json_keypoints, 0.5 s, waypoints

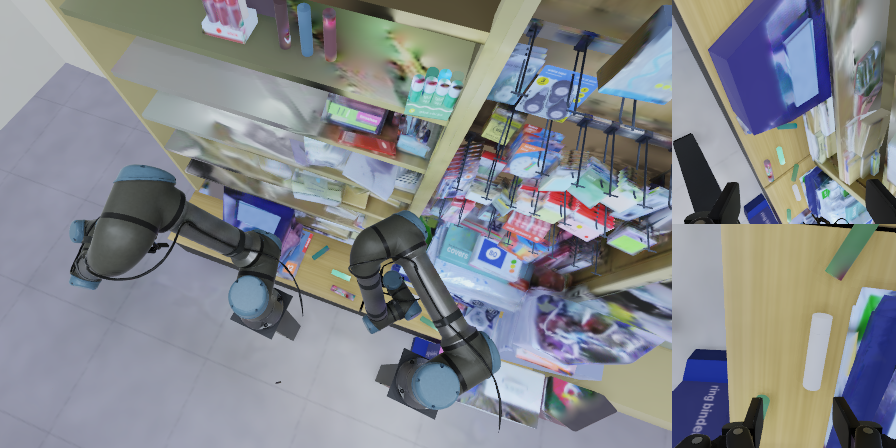R 335 -168 205, 9 -22 -97, 98 18 5, 54. L 100 740 586, 48 -42 -77, 81 -12 57, 88. Camera -68 -25 1875, 34 15 -93, 41 -91 0
{"right": {"points": [324.2, -140.9, 321.9, 299.3, -174.1, 203.4, 371.6, -161.2, 207.5]}, "left": {"points": [42.7, 790.6, 678.7, 143.9, 733.7, 616.8, 56.6, 746.9, 555.4]}}

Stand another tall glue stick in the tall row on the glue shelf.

{"right": {"points": [365.8, -235.1, 198.2, 355.3, -235.4, 73.2, 427.0, -230.1, 88.8]}, "left": {"points": [42.9, 790.6, 678.7, 144.1, 733.8, 616.8, 56.7, 747.0, 555.4]}}
